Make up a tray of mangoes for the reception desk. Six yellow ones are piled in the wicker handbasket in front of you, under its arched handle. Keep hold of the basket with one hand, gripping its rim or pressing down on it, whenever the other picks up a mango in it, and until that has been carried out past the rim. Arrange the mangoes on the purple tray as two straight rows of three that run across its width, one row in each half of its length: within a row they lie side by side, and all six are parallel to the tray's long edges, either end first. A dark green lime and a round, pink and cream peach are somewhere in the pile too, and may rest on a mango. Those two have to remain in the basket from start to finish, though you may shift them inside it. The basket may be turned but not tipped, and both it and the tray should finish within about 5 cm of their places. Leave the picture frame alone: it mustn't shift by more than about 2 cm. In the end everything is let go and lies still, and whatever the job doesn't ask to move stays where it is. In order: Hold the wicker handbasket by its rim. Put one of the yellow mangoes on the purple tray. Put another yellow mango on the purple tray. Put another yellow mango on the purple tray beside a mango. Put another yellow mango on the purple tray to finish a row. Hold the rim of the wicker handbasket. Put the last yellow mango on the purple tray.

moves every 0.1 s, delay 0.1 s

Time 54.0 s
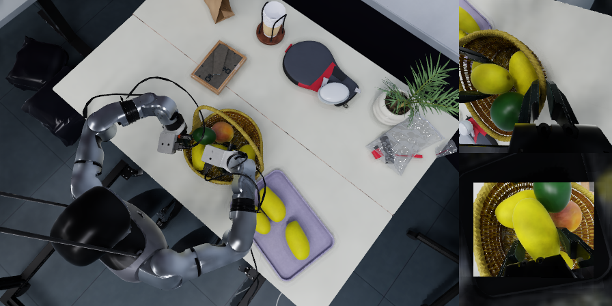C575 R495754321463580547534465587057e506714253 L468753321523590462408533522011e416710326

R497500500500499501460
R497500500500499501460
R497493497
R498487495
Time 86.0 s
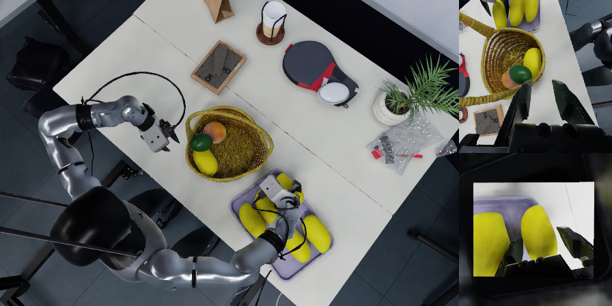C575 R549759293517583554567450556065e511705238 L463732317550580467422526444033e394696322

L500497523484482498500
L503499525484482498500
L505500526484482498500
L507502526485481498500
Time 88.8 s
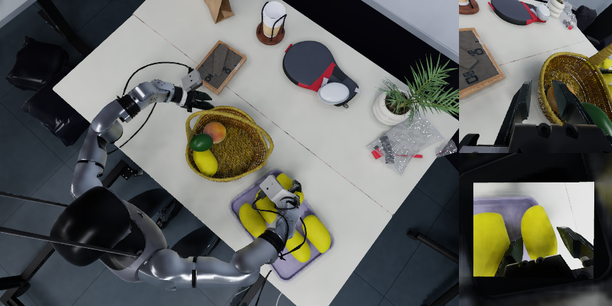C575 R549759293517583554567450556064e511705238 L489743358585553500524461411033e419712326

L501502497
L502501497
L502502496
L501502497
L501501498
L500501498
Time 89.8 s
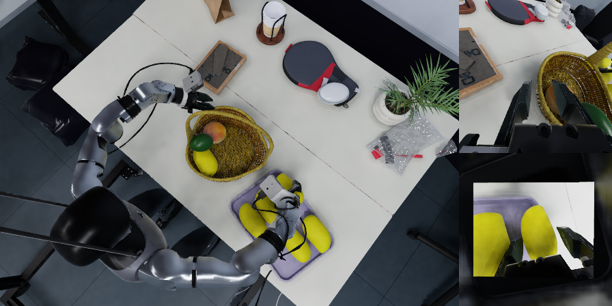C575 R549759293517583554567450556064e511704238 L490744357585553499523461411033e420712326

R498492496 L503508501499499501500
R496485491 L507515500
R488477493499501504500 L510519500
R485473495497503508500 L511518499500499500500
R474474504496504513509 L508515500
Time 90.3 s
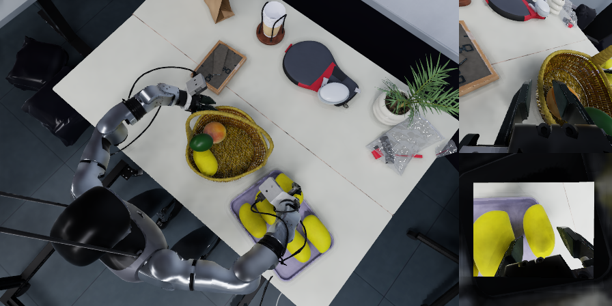C575 R546754290515584552568453556064e511700234 L493748356585553499524460412033e423714325

R470475509496506514509 L507512500
R473479510497506512506 L505508500
R472482512497506512500 L502505501
R470483515497506512500
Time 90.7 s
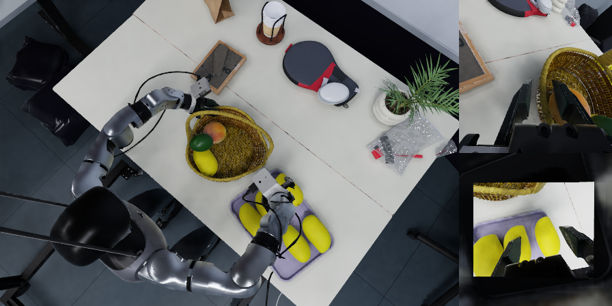C575 R537747293505588547578467554073e510695233 L495752356585553500525459412033e426716324

R467482518497506513500
R464484519496505513500 L501500499501501500466
R464486519496505513500 L502500499501501500466
R463487520496505513500 L501500499500501500480
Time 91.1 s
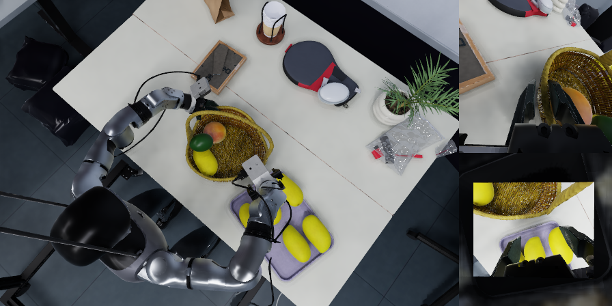C575 R525743298494590542585482550073e510692237 L495752356585552499524459412016e426716324

R477490513498504508500 L498502502500499501488
R476491513498503509500 L497502503501499501489
R472491515497503510500 L498501502501499501489
R464490519496503512500 L498502502
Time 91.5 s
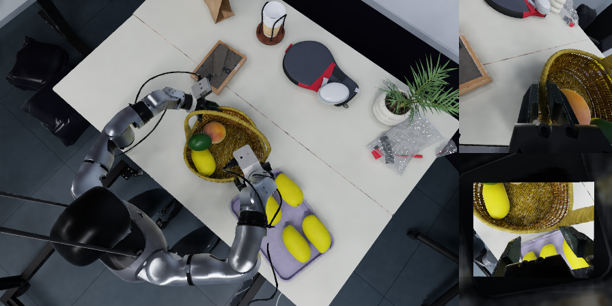C575 R515741303484591538588496547073e509691243 L496752355585552499524459412012e427716324

R464493519495503513500e495505524 L498502501
R467496517496504513500e495507522 L498501501
R471497516497504511500 L499501501
R480495511498503507500
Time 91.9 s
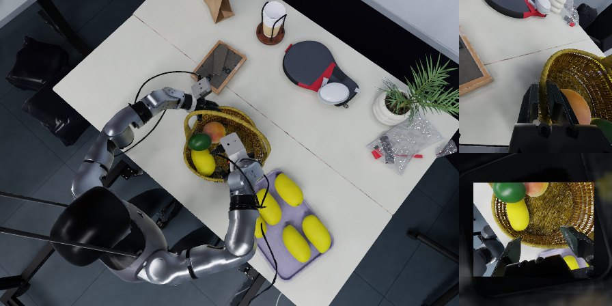C575 R502741309471590532589513544073e508693252 L496752356585552499524460412012e426716324

R484499509498502506500
R488502508499502506500
R488503509499502506500
R491503507499502505500
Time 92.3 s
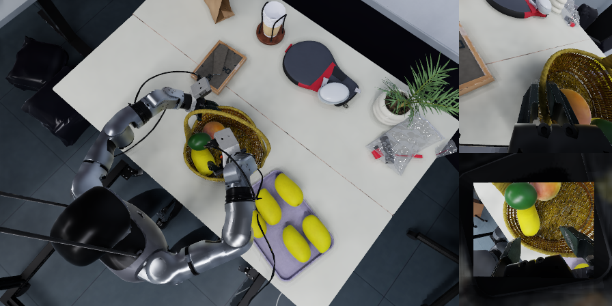C575 R495743311463588529588523542073e506694256 L496752356585552500524460412012e426716324

R493501506500502504500
R493501505500502503500
R493501505500501503500
R493501505500501503500
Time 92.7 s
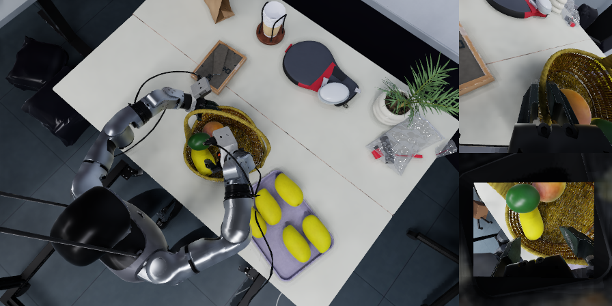C575 R493744312460587529588527539073e505696258 L495752356585552500524460412012e426716324

R494501505
R496499505
R498498504
R499497503
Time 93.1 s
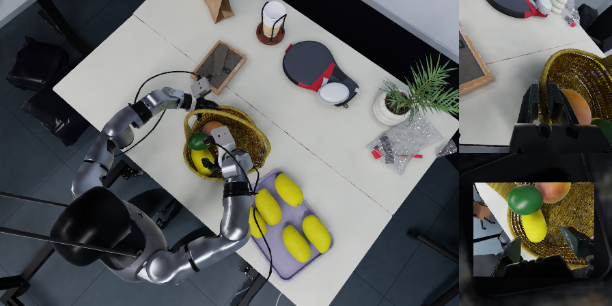C575 R491746313458586528587530538073e505697259 L495752356585552500525460412012e426716324

R499497502
R499497502
R499497501
R500498501
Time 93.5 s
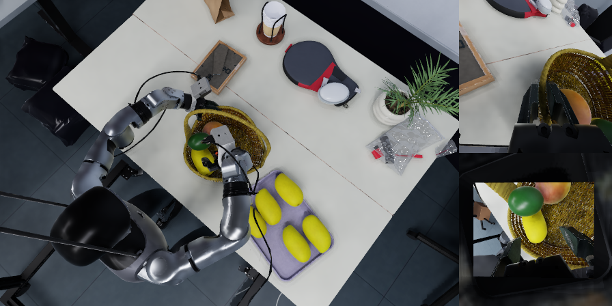C575 R491745314458586529588530538073e505697259 L495752356585552500525460412012e426716324

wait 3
R496505502501500504500
R492511504503499508500
R488518506504499510500
R485520506505499509500
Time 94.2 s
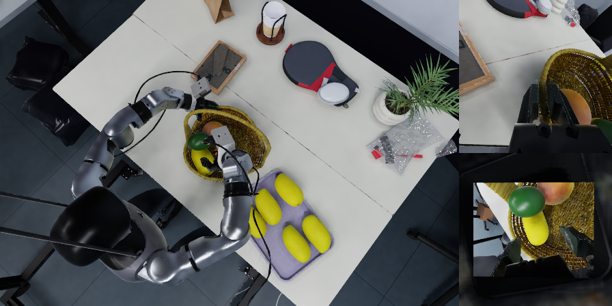C575 R489748315454583530586534539073e505699260 L495752356585552500525460412012e426716324

R483522508504499506500
R484524508502499503500
R484522508
R490520506
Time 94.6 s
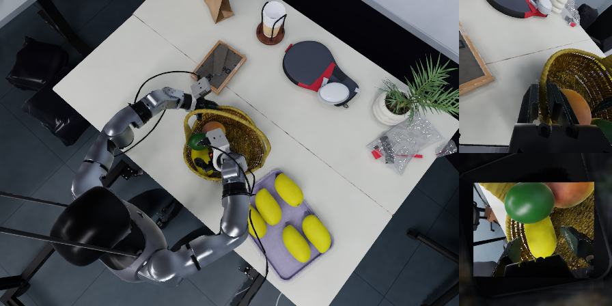C575 R483756317448579532583538541073e504706261 L495752356585552500525460412012e426716324

R493516503
R495513501
R498508500
R499506499
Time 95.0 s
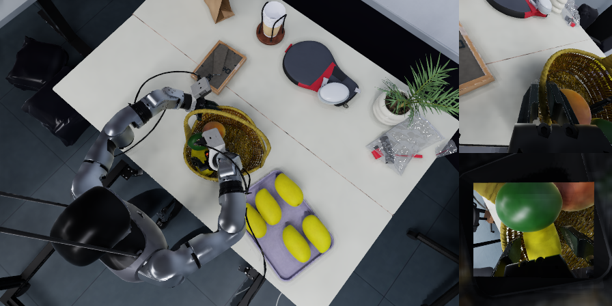C575 R480760319447578533583538541073e502709263 L495752356585552500525460412012e426716324

R500504498500500500460
R500504498500500500460
R501504498499500499460
R501504498499500499460
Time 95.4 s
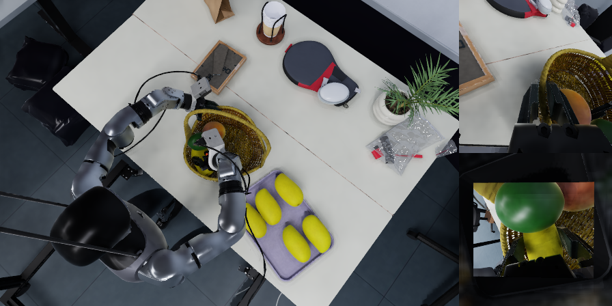C575 R480760319447578533582539541059e502709263 L495752356585552500525460412012e426716324

R501504498499500499460
R501503498499500499460
R508500495
R516497492
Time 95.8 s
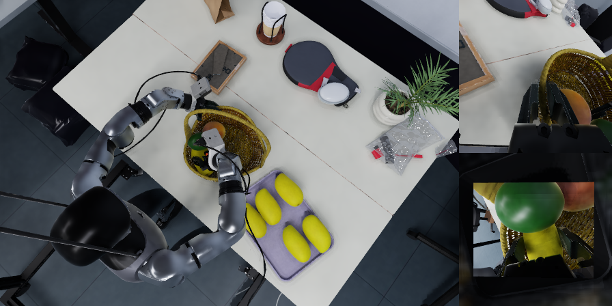C575 R480760319447578533582539541059e503709262 L495752356585552500525460412012e426716324

R526489489
R532481489
R533469490
R532462490
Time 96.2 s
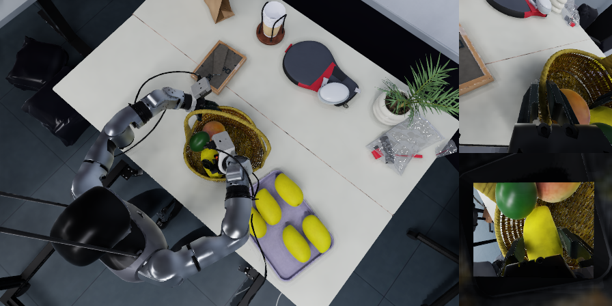C575 R489757315449579533584537540059e505706259 L496752356585552499524460412012e426716324

R531459486500499500490
R531460480500499498490 L499500502
R529466474501499495490 L498500502
R525471472503498493490 L497501503
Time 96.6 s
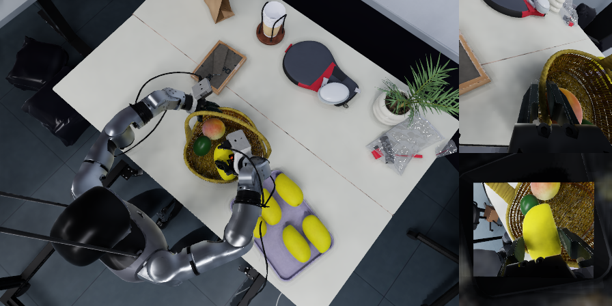C575 R500743311450579535584535541059e507698254 L496752355585552498523459412012e427716324

R509480484504496496490 L498501502
R500489495503496498490 L498500502
R497495501 L498501502
R499494502 L498501502
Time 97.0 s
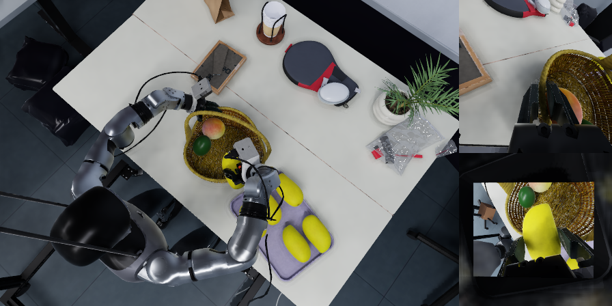C575 R505738305453581535585530543058e509694248 L496752355585552499524460412012e426716324

R499494502 L498501502
R499494502
R499496501
R500497501
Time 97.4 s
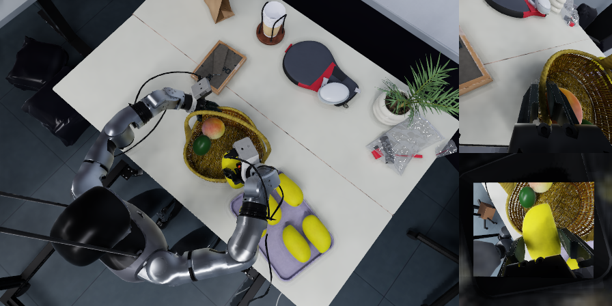C575 R505738305453581535585530544058e509694248 L496752355585552499524460412012e426716324

R500497501
R500498501
hold
hold
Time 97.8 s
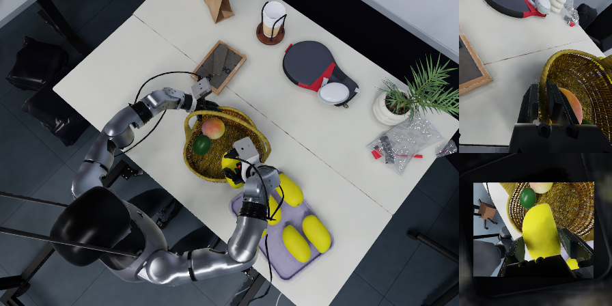C575 R505737305453581535585530544058e509694247 L496752355585552499524460412012e426716324

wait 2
R504499488499499497490
R508498477498497495490
R509503466500495491490
R510509462501494489490
